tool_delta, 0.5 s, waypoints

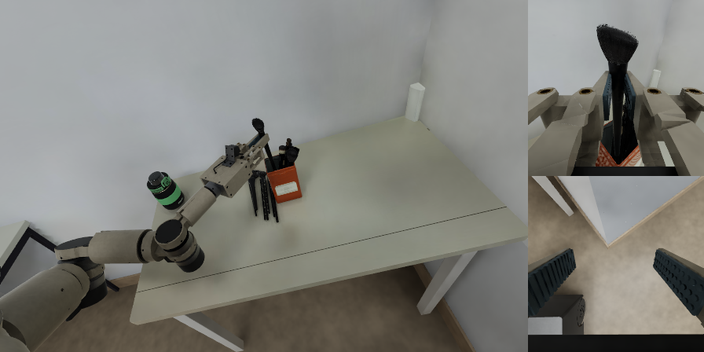R 472 827 -90, 22 91 35, 87 -2 -50, 76. L -106 386 509, 55 6 83, 83 -6 -55, 13. Base. Head 32 50. Camera 624, -18 70 69, 97 25 0

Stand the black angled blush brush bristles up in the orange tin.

R499500500 L431491508500495496487 B500500500 E499501
